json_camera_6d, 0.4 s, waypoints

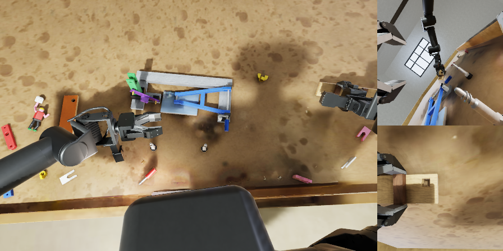R 601 -135 898, 10 -40 91, 11 -90 -41, 56. L -92 -7 702, 99 -10 10, -14 -57 81, 68. Camera 848, 0 -31 -95
{"right": {"position": [0.601, -0.135, 0.898], "rotation": [-0.989, -0.140, 0.052, 0.106, -0.904, -0.414], "gripper": 0.056}, "left": {"position": [-0.092, -0.007, 0.702], "rotation": [0.023, 0.817, 0.576, -0.139, -0.568, 0.811], "gripper": 0.068}}

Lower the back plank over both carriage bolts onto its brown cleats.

{"right": {"position": [0.601, -0.135, 0.898], "rotation": [-0.989, -0.140, 0.052, 0.106, -0.904, -0.414], "gripper": 0.041}, "left": {"position": [-0.029, -0.018, 0.685], "rotation": [0.344, 0.909, 0.235, -0.065, -0.226, 0.972], "gripper": 0.080}}
